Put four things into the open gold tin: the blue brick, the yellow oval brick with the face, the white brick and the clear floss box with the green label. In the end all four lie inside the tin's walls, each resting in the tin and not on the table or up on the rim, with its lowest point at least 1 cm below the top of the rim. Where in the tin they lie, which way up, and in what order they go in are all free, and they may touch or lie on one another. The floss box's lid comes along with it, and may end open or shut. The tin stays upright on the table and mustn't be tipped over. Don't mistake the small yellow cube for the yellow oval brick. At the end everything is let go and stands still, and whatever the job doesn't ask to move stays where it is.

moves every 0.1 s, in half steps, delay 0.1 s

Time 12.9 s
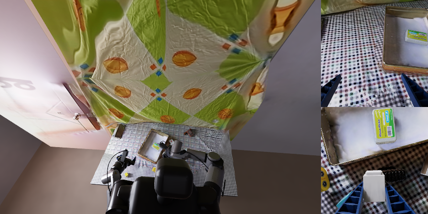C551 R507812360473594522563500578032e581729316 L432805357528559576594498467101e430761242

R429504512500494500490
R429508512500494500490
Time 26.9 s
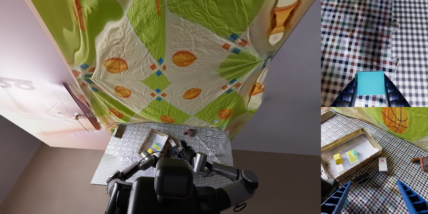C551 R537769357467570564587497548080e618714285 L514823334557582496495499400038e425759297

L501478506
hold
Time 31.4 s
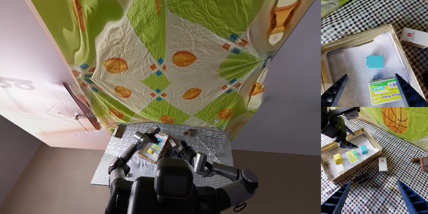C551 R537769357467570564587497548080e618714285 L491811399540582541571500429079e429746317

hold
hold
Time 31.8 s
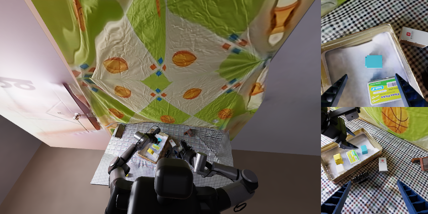C551 R537769357467570564587497548080e618714285 L491811398541582540571500429079e429746317

hold
hold
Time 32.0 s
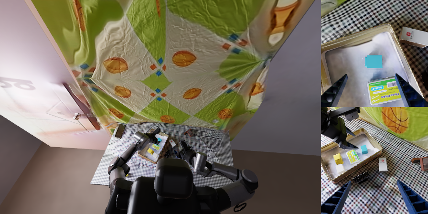C551 R537769357467570564587497548080e618714285 L491811398541582540571500429079e429746317

hold
hold
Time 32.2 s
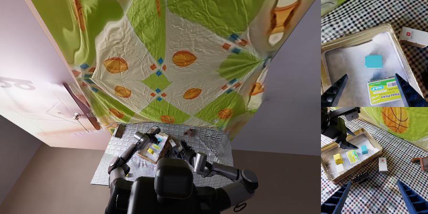C551 R537769357467570564587497548080e618714285 L491811398541582540571500429079e429746317

hold
hold
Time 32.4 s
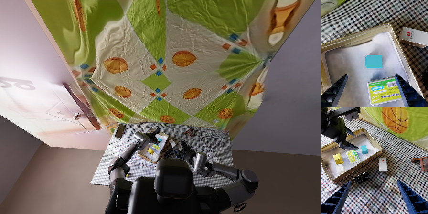C551 R537769357467570564587497548080e618714285 L491811398541582540571500429079e429746317

hold
hold
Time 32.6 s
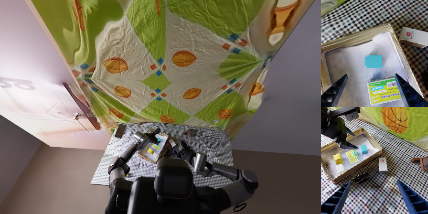C551 R537769357467570564587497548080e618714285 L491811398541582540571500429079e429746317

hold
hold
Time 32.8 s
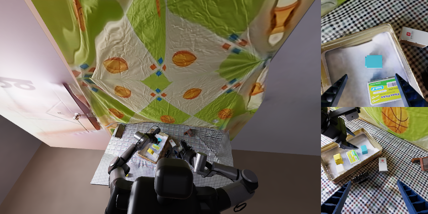C551 R537769357467570564587497548080e618714285 L491811398541582540571500429079e429746317

done
